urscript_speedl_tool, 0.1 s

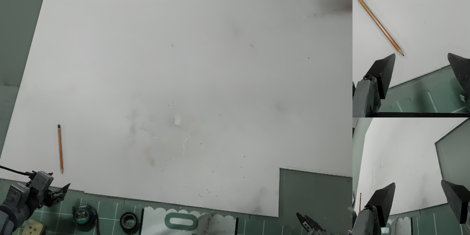R 368 1082 -1, -45 48 75, 64 76 -10, 60. L -358 1119 110, 25 84 48, 87 2 -49, 64. Camera 1199, 0 96 27, 100 0 0

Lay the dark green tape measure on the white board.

speedl(in_tool([0.000, 0.000, 0.000, 0.00, 0.00, 0.00]), a=5) # right
rq_move(104) # right
speedl(in_tool([-0.083, 0.142, -0.058, -0.60, 0.00, 0.97]), a=5) # left
rq_move(49) # left
